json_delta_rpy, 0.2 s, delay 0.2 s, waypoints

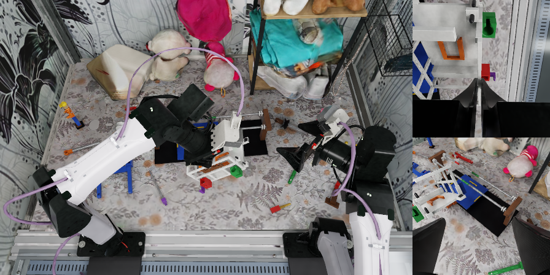R 213 -201 294, 67 73 -15, 74 -68 0, 89. L 167 8 240, -8 -59 -81, -99 -2 11, 4. Camera -157 -10 963, 49 3 -87, 1 -100 -3

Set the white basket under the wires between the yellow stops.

{"right": {"position": {"x": 3.3, "y": -3.5, "z": -3.1}, "rotation": {"roll": -0.4, "pitch": -0.7, "yaw": 1.1}, "grip": 1.00}, "left": {"position": {"x": 35.2, "y": 24.4, "z": -91.8}, "rotation": {"roll": 35.6, "pitch": -6.6, "yaw": 0.7}, "grip": 0.00}}
